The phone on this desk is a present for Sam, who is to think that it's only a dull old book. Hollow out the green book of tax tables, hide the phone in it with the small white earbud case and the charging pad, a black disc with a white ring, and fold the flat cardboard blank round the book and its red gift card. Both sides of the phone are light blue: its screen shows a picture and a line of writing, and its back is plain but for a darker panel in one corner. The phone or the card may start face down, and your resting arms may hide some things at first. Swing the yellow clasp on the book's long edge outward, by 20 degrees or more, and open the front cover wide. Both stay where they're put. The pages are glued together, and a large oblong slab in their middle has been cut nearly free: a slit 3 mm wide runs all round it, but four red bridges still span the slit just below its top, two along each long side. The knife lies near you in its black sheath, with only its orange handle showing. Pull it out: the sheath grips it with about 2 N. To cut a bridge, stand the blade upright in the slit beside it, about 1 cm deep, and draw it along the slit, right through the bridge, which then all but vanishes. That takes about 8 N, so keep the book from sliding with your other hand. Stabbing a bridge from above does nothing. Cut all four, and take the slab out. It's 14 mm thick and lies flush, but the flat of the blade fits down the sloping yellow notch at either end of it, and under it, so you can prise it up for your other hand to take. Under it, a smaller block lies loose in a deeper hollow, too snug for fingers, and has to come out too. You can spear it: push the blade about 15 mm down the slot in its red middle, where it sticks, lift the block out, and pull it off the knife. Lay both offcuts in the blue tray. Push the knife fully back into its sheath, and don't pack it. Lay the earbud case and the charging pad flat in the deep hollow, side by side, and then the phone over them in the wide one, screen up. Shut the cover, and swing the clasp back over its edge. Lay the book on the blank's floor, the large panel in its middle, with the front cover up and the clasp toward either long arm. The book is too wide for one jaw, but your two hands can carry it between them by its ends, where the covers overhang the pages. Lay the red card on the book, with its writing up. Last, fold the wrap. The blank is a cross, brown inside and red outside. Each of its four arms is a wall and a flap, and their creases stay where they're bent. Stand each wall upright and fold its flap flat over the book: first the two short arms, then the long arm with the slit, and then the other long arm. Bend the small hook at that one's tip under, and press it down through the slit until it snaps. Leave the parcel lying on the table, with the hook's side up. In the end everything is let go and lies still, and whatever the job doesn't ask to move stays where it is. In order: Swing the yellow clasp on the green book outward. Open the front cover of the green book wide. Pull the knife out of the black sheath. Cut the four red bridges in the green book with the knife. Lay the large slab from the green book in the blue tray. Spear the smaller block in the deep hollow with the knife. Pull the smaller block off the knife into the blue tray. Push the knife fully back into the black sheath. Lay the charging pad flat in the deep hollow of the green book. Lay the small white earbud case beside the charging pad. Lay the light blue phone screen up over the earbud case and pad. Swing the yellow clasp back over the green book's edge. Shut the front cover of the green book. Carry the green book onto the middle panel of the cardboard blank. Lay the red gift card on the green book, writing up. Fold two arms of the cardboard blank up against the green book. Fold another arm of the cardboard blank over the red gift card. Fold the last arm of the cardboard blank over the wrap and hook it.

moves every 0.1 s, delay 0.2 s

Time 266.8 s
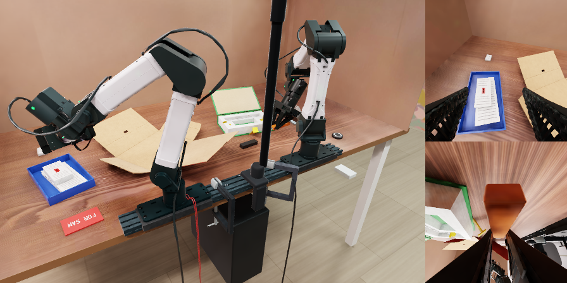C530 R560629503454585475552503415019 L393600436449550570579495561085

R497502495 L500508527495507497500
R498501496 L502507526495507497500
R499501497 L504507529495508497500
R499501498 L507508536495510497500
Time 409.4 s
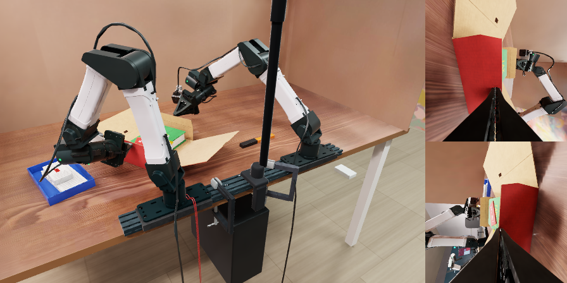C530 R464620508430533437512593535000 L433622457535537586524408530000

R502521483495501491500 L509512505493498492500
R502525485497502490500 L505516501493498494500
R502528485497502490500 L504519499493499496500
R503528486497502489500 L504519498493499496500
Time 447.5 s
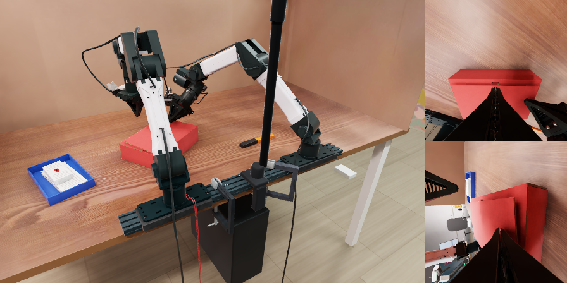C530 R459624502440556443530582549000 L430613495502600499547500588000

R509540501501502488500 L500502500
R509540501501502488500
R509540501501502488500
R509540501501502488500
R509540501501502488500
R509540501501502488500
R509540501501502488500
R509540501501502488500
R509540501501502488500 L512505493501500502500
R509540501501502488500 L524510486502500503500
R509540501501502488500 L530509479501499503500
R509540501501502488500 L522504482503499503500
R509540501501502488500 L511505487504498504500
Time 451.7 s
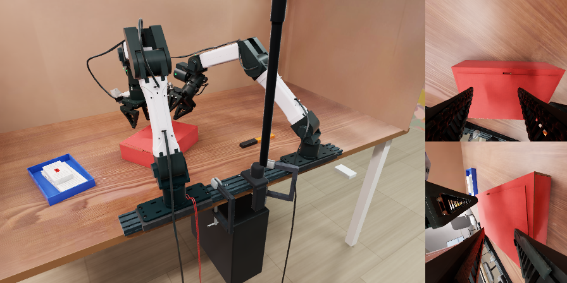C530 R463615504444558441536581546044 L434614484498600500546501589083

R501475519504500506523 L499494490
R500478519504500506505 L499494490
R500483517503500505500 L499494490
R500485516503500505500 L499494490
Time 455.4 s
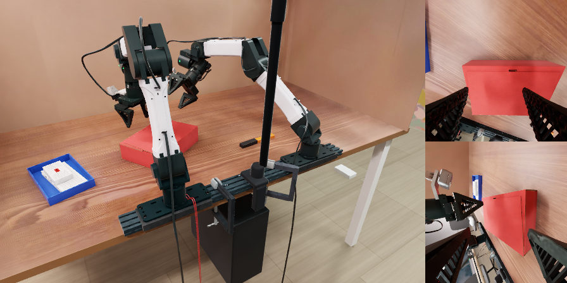C530 R465606511442558443533581549087 L434612481498600501548501588088

R500492504
R500492504
R500492504
R500492504
R500492504
R500493504
R499493502
R499494501
R498494500
R498494500
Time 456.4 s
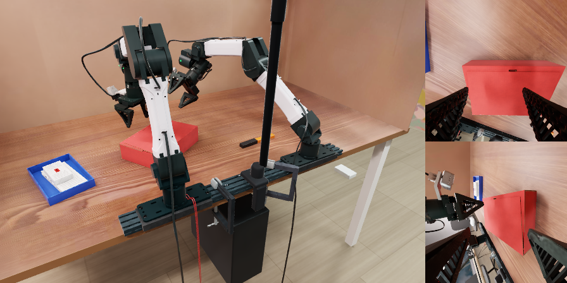C530 R465606511442558443533581548087 L434612481498600501548501588088

done
